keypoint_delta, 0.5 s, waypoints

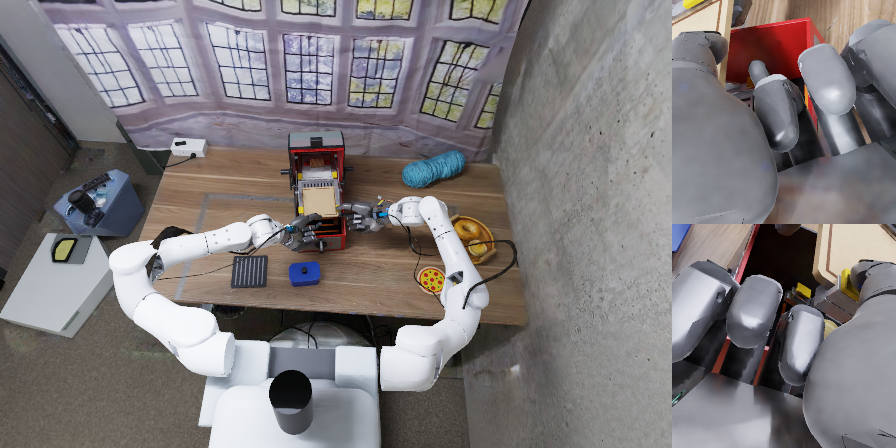R 33 1148 742, -100 0 9, 0 -100 0, 25, tips -43 -148 235, -43 -183 236, -15 -137 142, 7 -135 145, 23 -142 130. L -29 1150 703, 87 9 48, -3 99 -14, 22, tips -36 148 230, -35 178 230, -12 139 145, 10 140 147, 28 145 133. Camera 1350, 2 86 52, 100 -2 0

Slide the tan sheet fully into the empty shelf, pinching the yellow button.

R500500500500475500500525500t500500500i500500500r500500500 L497513505499506500499497502i500500500m500500500
